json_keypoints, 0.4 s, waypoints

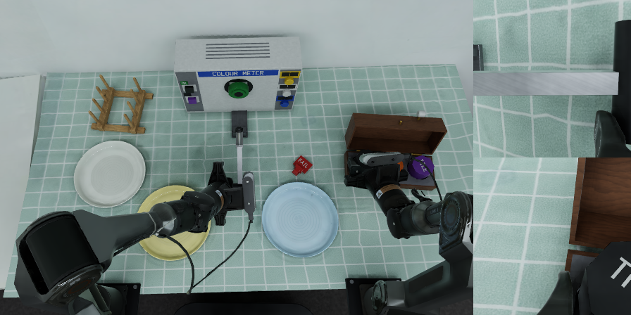R 325 -307 44, 82 8 -57, 8 -100 -1, 61. L 262 32 40, 49 -23 -84, -87 -1 -50, 18. Camera 3 -5 858, 38 2 -92, 0 -100 -2
{"right": {"points": [227.3, -316.2, 112.1, 322.0, -266.6, 44.1, 328.9, -347.6, 43.1]}, "left": {"points": [203.8, 59.4, 141.3, 246.0, 31.9, 30.7, 278.8, 32.2, 49.7]}}

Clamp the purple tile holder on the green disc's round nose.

{"right": {"points": [191.2, -322.3, 150.5, 289.0, -277.9, 83.0, 291.2, -360.0, 82.3]}, "left": {"points": [202.2, 59.0, 136.3, 249.8, 30.4, 29.5, 267.4, 30.5, 39.1]}}
